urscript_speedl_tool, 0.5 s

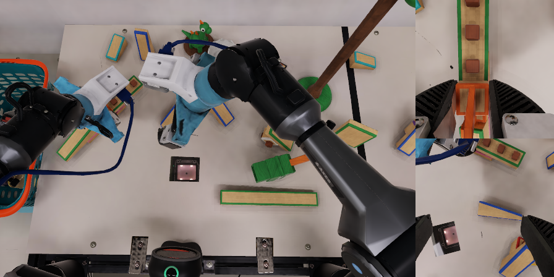R -68 529 215, -49 87 12, 27 1 96, 94. L -241 627 251, -3 92 39, 70 30 -65, 31. Camera 690, 0 96 28, 100 0 0

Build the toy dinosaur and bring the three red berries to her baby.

speedl(in_tool([0.000, 0.000, 0.000, 0.00, 0.00, 0.00]), a=5) # right
rq_move(0) # right
speedl(in_tool([-0.001, -0.011, 0.005, -0.16, -0.01, -0.12]), a=5) # left
rq_move(255) # left
